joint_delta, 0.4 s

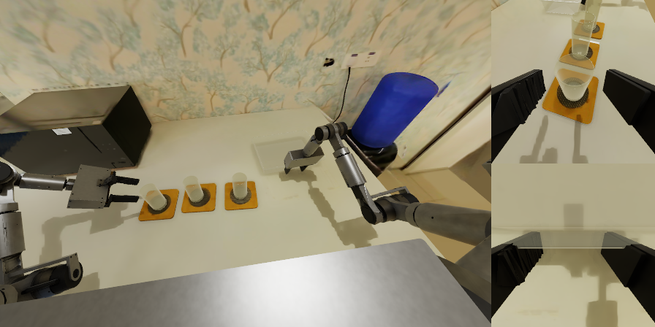R joints 128 -88 -73 -77 8 97 4, 575 -312 35, 26 2 -96, 8 -100 0, 72. L joints 64 88 -124 -97 -57 108 60, 479 369 147, 19 -74 -65, -97 -25 0, 72. Base. Head -8 49. Camera 86 -9 682, 65 -8 -75, -13 -99 -1

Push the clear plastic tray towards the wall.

R527504500547491468499500 L500496497499496504498501 B500500500 E500500
